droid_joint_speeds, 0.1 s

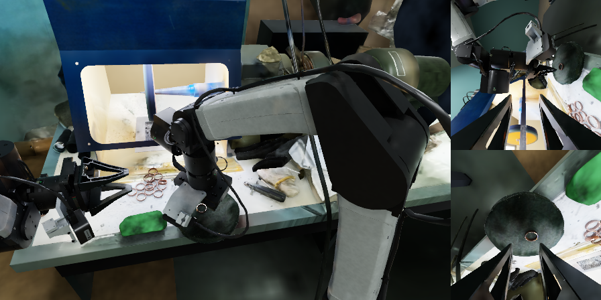R joints 40 107 73 -56 9 -102, 274 -55 59, 11 -12 -99, 62 78 -2, 44. L joints 5 101 22 72 88 96, 268 106 152, 13 -99 0, -3 0 -100, 42. Camera -84 3 549, 72 -18 -67, -16 -98 9

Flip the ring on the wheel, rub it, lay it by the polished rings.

[-0.01, 0.00, 0.00, 0.01, 0.00, -0.01, 0.55, 0.00, 0.00, 0.00, 0.01, 0.00, 0.00, 0.57]
